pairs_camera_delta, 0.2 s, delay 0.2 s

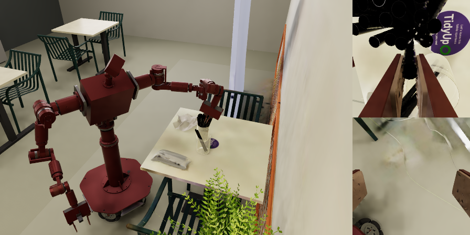R -579 672 1644, 25 94 24, -82 33 -47, 74. L 210 18 1840, -22 66 72, 88 46 -15, 8. Base. Head 44 49. Camera 1266, 0 -83 -56

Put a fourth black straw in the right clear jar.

R: position x=+0 y=+0 z=+0 rotation rx=+0.0 ry=-0.1 rz=+0.0 | L: position x=+5 y=-14 z=-15 rotation rx=-0.1 ry=+0.0 rz=+0.0 grip=-5 | base forward=+0 left=+0 turn_left=+0.0 | head pan=-0.1 tilt=+0.0
